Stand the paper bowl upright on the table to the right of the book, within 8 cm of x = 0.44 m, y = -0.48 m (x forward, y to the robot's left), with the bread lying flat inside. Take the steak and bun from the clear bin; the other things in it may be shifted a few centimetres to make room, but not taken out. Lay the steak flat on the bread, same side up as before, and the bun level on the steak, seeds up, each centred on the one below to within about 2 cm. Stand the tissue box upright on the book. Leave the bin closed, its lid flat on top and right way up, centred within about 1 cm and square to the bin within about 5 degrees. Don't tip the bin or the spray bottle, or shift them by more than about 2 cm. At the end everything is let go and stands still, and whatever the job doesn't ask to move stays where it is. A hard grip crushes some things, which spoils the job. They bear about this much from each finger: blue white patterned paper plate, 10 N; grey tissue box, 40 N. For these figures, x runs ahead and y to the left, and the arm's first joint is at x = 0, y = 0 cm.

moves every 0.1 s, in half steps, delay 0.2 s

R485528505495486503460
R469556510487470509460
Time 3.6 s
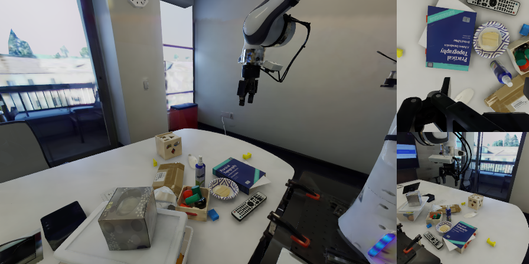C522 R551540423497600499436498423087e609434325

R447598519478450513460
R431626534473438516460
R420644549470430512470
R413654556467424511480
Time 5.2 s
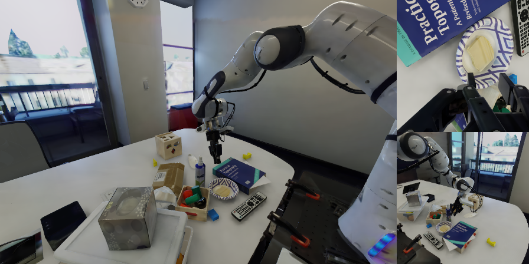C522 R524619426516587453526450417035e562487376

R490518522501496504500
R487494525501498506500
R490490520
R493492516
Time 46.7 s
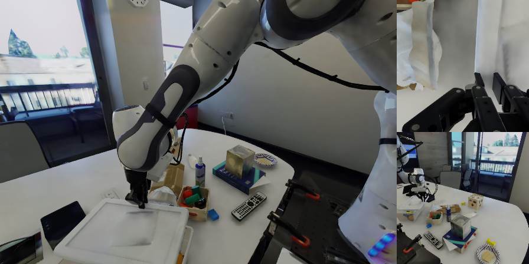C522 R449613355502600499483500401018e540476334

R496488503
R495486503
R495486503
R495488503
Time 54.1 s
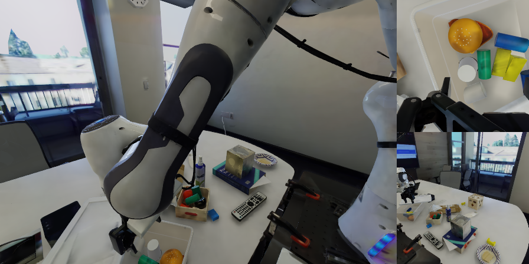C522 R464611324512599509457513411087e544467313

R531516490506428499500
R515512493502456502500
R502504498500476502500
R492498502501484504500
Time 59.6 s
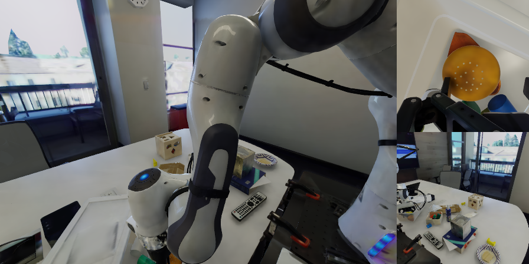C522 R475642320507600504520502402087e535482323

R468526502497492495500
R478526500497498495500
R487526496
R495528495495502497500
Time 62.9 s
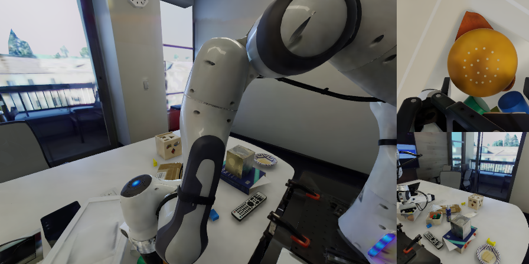C522 R470648321508600502526500403087e532490326

R532496487500520500500
R534498487500522500500
R534500487500524500500
R532500487500524502500
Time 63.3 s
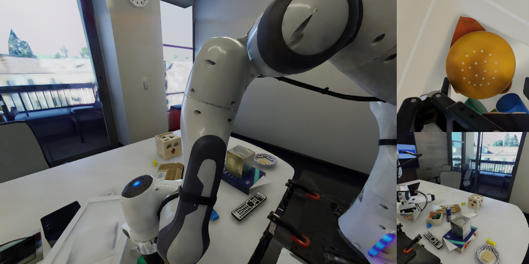C522 R471648320509600502521500402087e532489326

R527500491500518502500
R517498494501514504500
R507494496501510504500
R504492499503510504500
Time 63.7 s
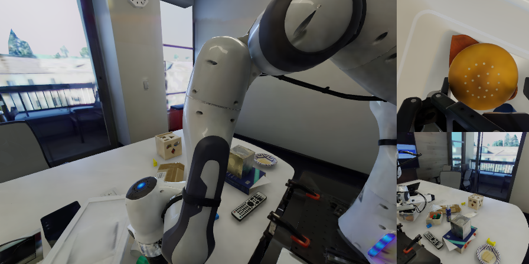C522 R475649319510599501515499401087e532489325

R506492499503508504500
R506492499503508504500
R506492499503508504500
R506492499501510504500
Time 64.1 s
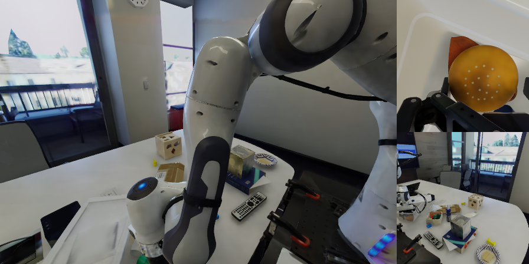C522 R475649318510599500514499401087e532489325

R506490499501510504474
R506486499501510504474
R505488497501508504476
R508494490500508502486
R506480489500508502487
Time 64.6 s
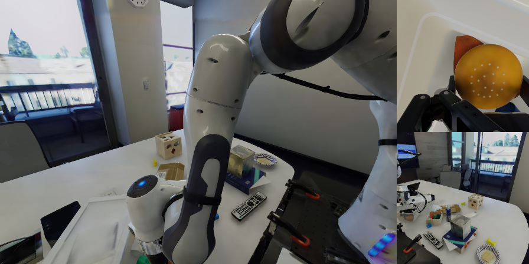C522 R475648319510600501513500401075e533488325

R504464489500508502487
R500440488500508502490
R498418490500508502490
R493382497500508502490
R492354502502508502490
R493334504502506502490
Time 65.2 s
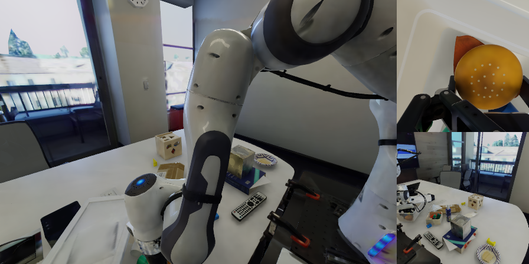C522 R474645318509600500513499401075e534485324

R497328505500506502490
R503332504500506500490
R507342505498506500490
R511386504
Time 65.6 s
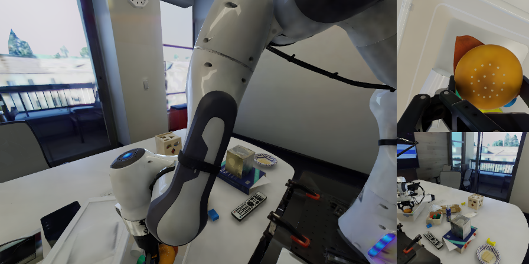C522 R470626318509600502513501401075e540473324

R515426503
R519460502
R518476500
R514480499
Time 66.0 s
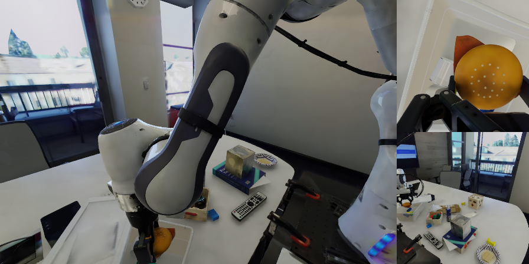C522 R469612319509600502512501401075e546464324

R508478498
R502478500
R500484500
R500494500
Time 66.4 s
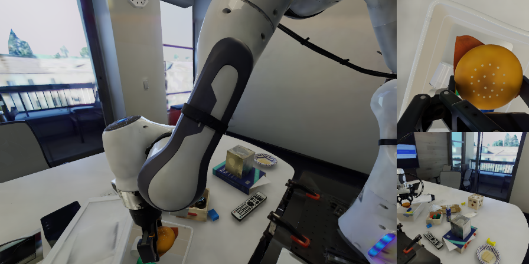C522 R471610319510600501511500401075e548462324

hold
R498506498
R496506499
R494506499
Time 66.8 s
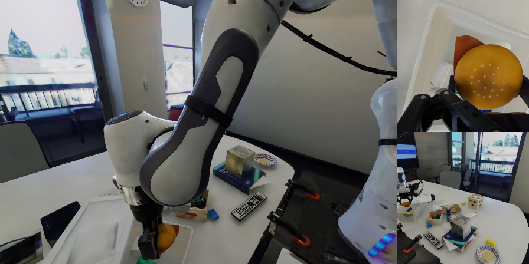C522 R472608319509600501510500401075e549461324

R494506499
R494506499
R496506501
R496506501
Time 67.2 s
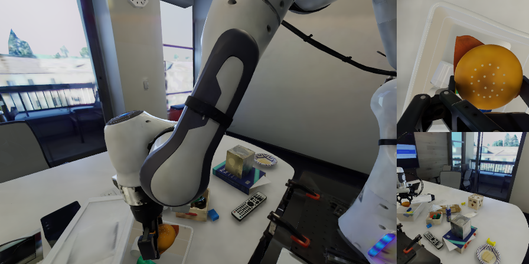C522 R471608319509600501510500401075e549461324

R496504501
R496504501
R496502501
R496500501
R496500501
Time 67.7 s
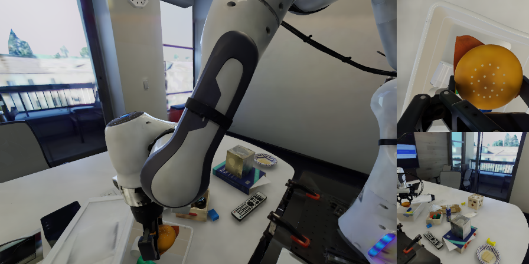C522 R471609319509600501510500401075e549461324

R496500501
hold
hold
hold
hold
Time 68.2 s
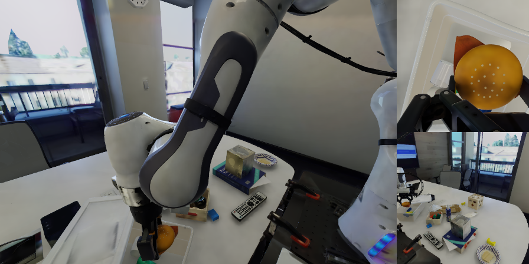C522 R471609319509600501510500401075e549461324

R516490517500502500490
R531480534500504500490
R557466562500508500490
R582450583500512500490
R604432603500514502490
R619420615502516502490
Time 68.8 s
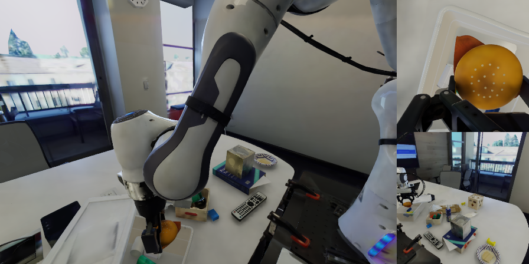C522 R472609322509600500509499400075e549461325

R630420621502516502490
R637422621502516502490
R641434621502516502490
R640444619500516502490
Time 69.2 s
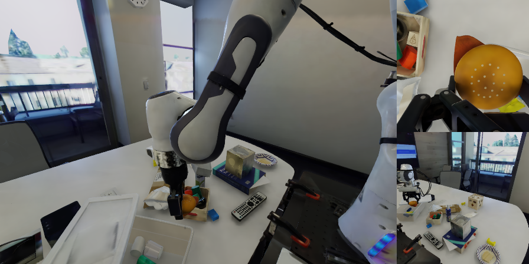C522 R487600343510600499500499400075e561451331

R638456619501518504490
R636466618501518504490
R632474618501518504490
R630482617501516504490
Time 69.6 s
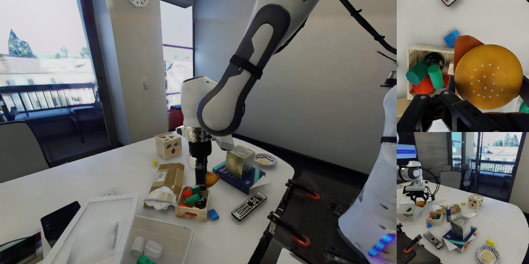C522 R505594363510599499491500400075e574444334

R626486618501516504490
R624488618501516504490
R622488618502516502490
R620490619502518502490
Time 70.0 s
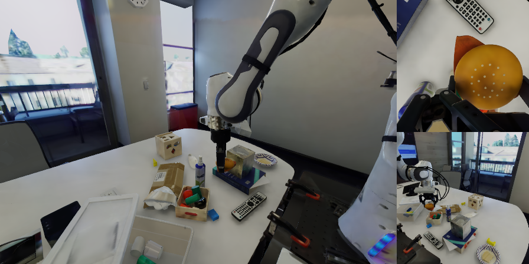C522 R524592384510600498482499402075e582442338

R616490620502518502490
R612490622501516504490
R609492625501516504490
R610496629500516502490
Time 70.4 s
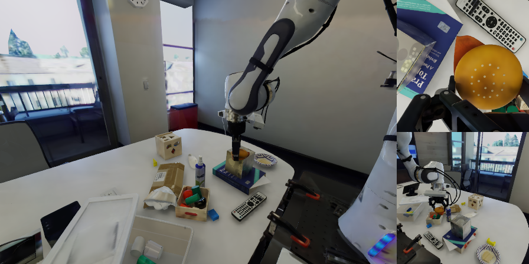C522 R543592404509600497473500404075e586442342

R610502631500516500490
R608504631498516498490
R608506631498516498490
R606506634498518498490
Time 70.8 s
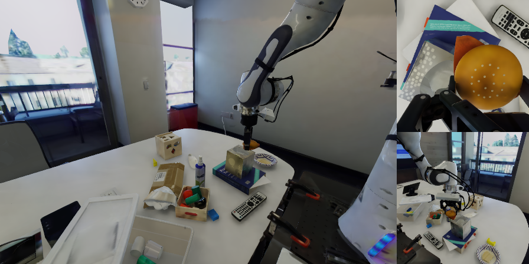C522 R561590424507600498465501406075e590443349

R606508634498518498490
R607510636496518499490
R604528634496518499490
R602546634496518499490
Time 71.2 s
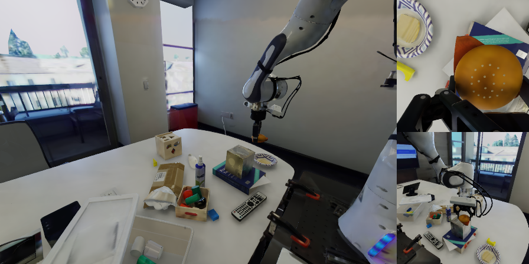C522 R576590441507600498457501410075e591447357

R594580624498518498490
R584606616498518498490
R566630597496518499490
R549644584496516499490
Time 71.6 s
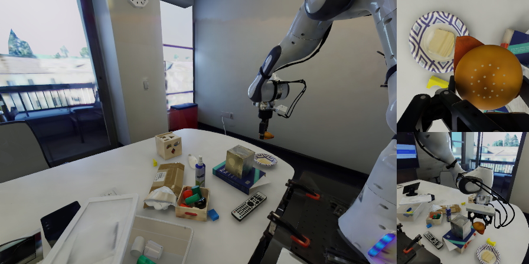C522 R595596462506600497447501415075e593458371

R530632567498514498490
R520616557500512500490
R507572544502508500490
R501534535504506501490
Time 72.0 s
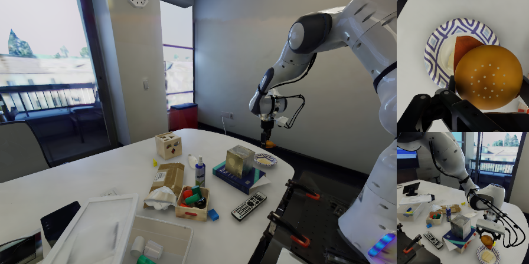C522 R604616471507600494441499419075e594475385

R495506527504504501490
R494492522504504501490
R495490515
R496492509
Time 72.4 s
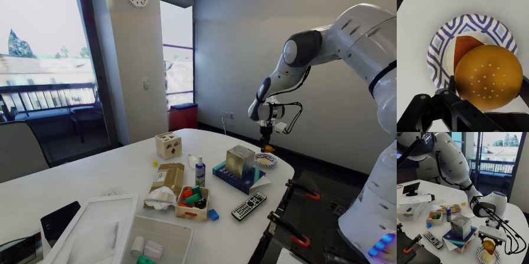C522 R605624475507600493440499420075e594483389

R497494505
R498496502
hold
hold
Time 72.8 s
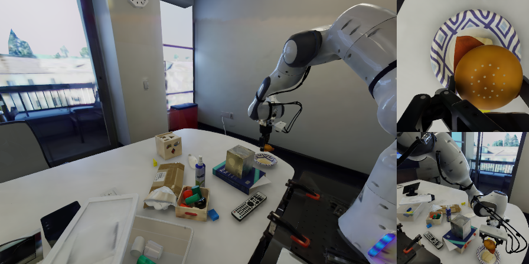C522 R605623476507600494440500420075e594483389

hold
hold
R502520500
R502542502
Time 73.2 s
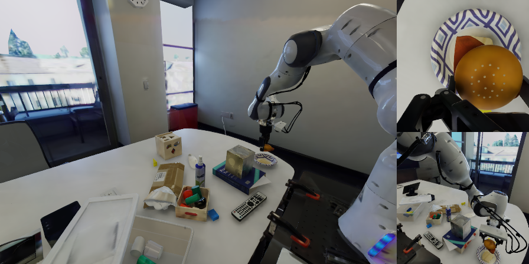C522 R605623476507600495438500421075e594483389

R505568503
R507590507
R506596509
R504592511
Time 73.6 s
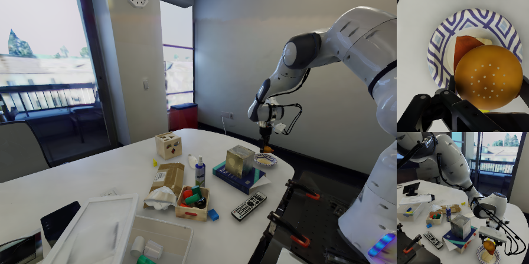C522 R605627475506600494438499421075e594486390

R503572514
R501554514
R501538514
R500530512
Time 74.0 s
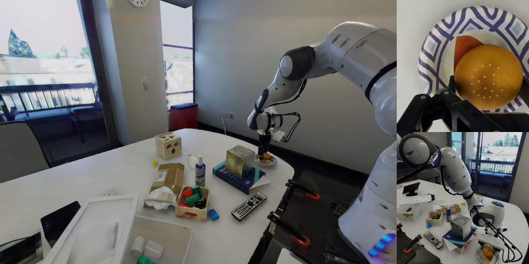C522 R605639475506600494438499421075e595494393

R500522510
R502516510
R502512508
R502510508
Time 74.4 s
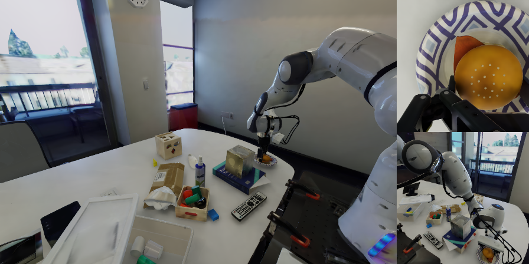C522 R605643476506600494438499421075e595497394

R501510506
R501510506
R501510504
R501506504
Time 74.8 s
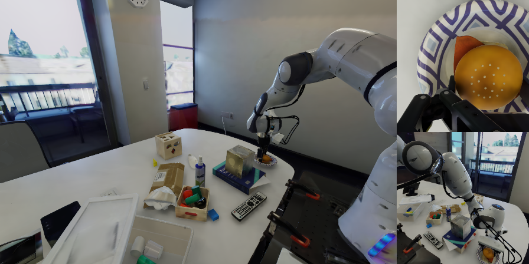C522 R605643476506600494438499421075e595498395

hold
hold
hold
hold
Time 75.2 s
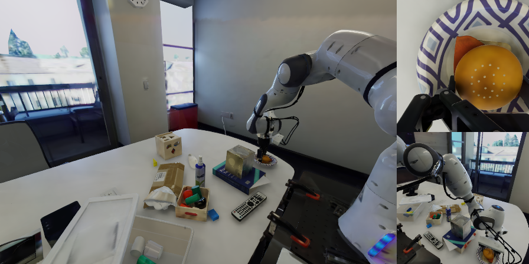C522 R605644477506600495438500421075e595499395

hold
hold
R502500498500500500514
R502500498500500500508
R502500498500500500508
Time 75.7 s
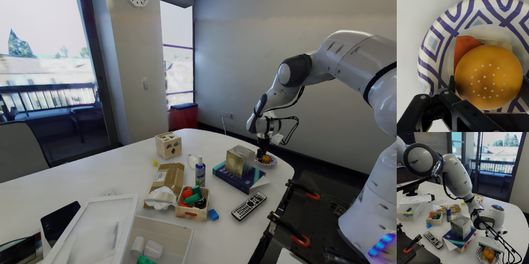C522 R605644477506600495438500421075e595499395

hold
hold
hold
hold
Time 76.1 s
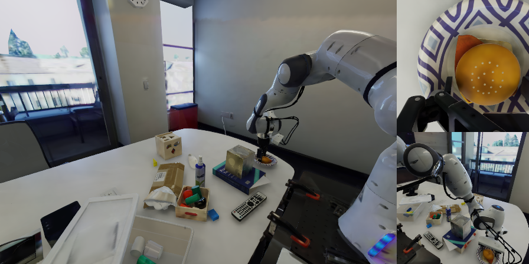C522 R605644477506600495438500421082e595499395

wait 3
R501482496
R501464496
R499442496
R499424494
R496394491498504500500
R497370484496506501500
R488338470494512501500
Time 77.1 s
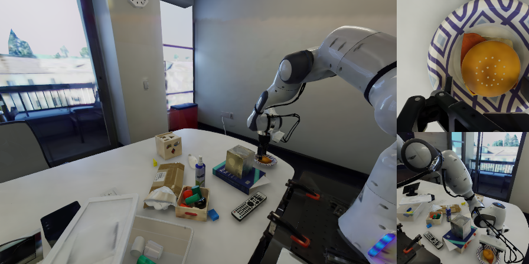C522 R606640479506600496438501422082e595496394

R479314457494516501500
R452316426494520501500
R432326395494520501500
R407356364494520499500
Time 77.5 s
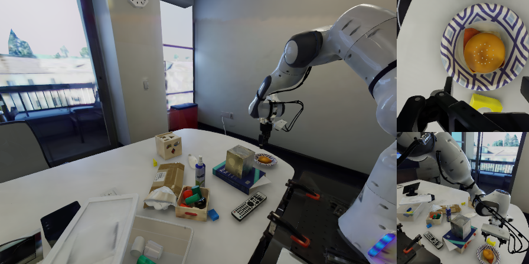C522 R606621480505600497435502424082e595483390

R395380344494520499500
R385408333496518499500
R383424332496518499500
R380442339500518498500
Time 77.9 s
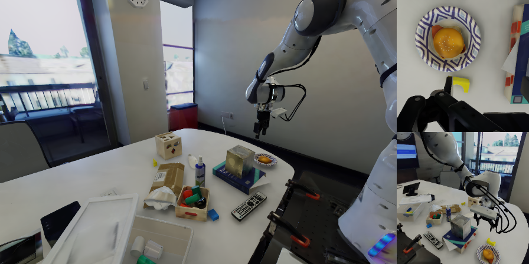C522 R591597467503600497427500431082e590462374

R379456345501518496500
R378468351501518496500
R377476355502518498500
R376480360502518498500
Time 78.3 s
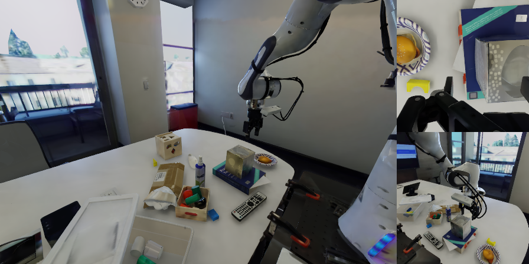C522 R570590445502600495422499438082e587450359

R375480364504518499500
R371480367504518499500
R372480369504518499500
R372482371504518497500
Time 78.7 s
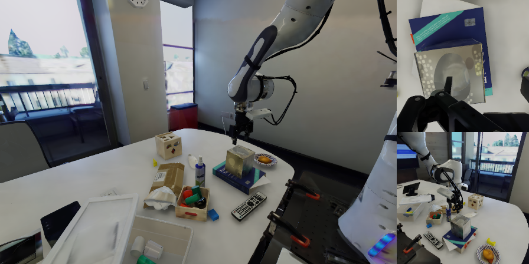C522 R551589427502600495417499444082e585445350

R372482373504518497500
R373484375504518497500
R371484377504518499500
R372486379504518499500
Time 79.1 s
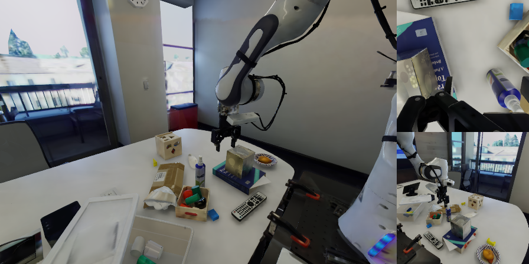C522 R526587405501600496412499452082e581443341

R370486381504518497500
R369486386504518497500
R365488388504518497500
R363494389503518495500
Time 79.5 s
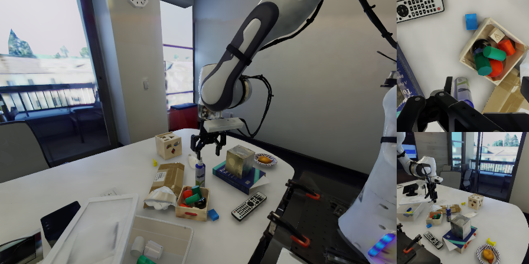C522 R505585385499600497408498460082e577443335

R361500389503518493500
R359502390502518491500
R358504390502520491500
R356504392504520491500
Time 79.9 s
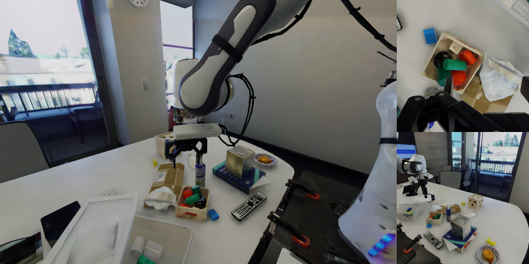C522 R484583366497600498405496468082e571445330

R356504392504518491500
R357504396504518491500
R357504398505518493500
R375506415505516493500
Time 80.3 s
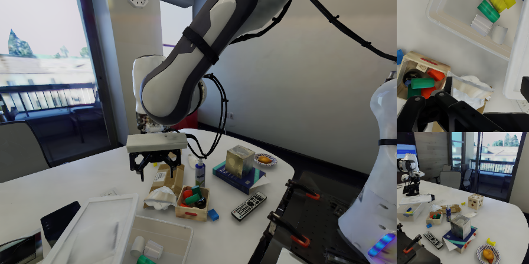C522 R463582348497600498403497476082e561450325

R392506430507514493500
R431508463507510493500
R461506487505506493500
R482504504505504493500
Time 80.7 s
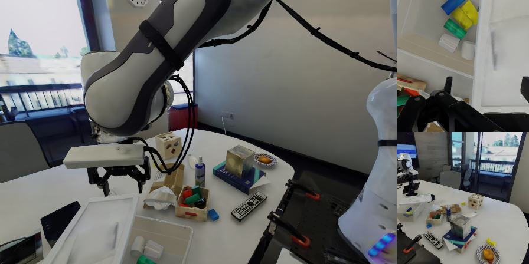C522 R445582333497600498402497483082e552458320

R494502509505504493500
R500500508505504493500
R502498508505502493500
R501500506503502495500
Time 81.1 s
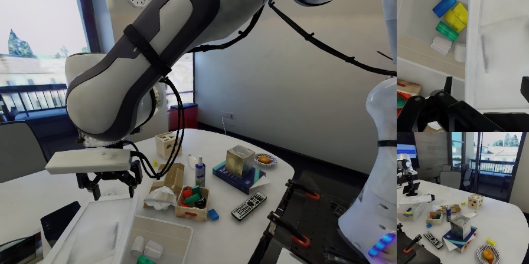C522 R442583331497600499401497484082e549461320

R499500504
hold
hold
hold
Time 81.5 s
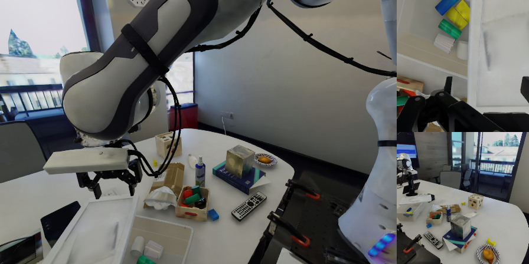C522 R442582332500600500401500485082e548461320

hold
hold
hold
R502530498500500500467
R502562498500500500467
